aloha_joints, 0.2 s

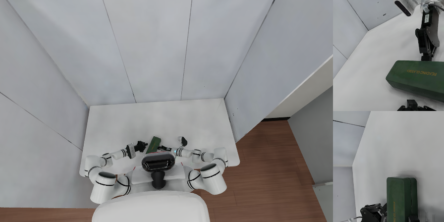R joints 27 103 -165 -58 -155 24 286, 302 8 23, 36 79 -50, -21 -45 -87, 0. L joints -27 -97 168 39 157 -45 -173, 345 107 17, 43 -75 -51, -85 -15 -50, 0. Camera -107 -34 1363, 48 -3 -88, -7 -100 -1
[-0.467, -1.690, 2.936, 0.680, 2.743, -0.786, -3.023, 0.00, 0.473, 1.790, -2.886, -1.008, -2.698, 0.417, 4.991, 0.00]

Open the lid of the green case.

[-0.471, -1.688, 2.937, 0.686, 2.744, -0.784, -3.023, 0.00, 0.472, 1.792, -2.887, -1.010, -2.699, 0.418, 4.988, 0.00]
